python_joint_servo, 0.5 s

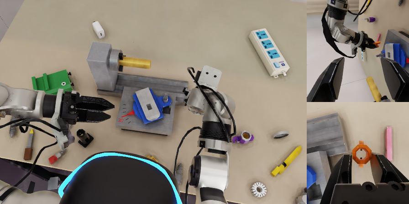R joints -70 -4 -14 41 49 74 -48, 405 -62 64, 47 5 -88, -9 -99 -10, 25. L joints -61 95 -60 2 19 -65 15, 245 126 209, 30 -91 -29, -5 29 -96, 55. Camera 46 -38 710, 44 13 -89, 28 -96 0
right.servo_j([-1.215, -0.064, -0.239, 0.711, 0.850, 1.300, -0.845])
right.gripper.move(0.025)
left.servo_j([-1.062, 1.659, -1.049, 0.039, 0.336, -1.143, 0.268])
left.gripper.move(0.055)

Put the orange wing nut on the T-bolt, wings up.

right.servo_j([-0.960, -0.193, -0.394, 0.435, 1.767, 1.606, -1.002])
right.gripper.move(0.000)
left.servo_j([-0.997, 1.463, -1.365, 0.201, -0.217, -1.346, 0.063])
left.gripper.move(0.053)
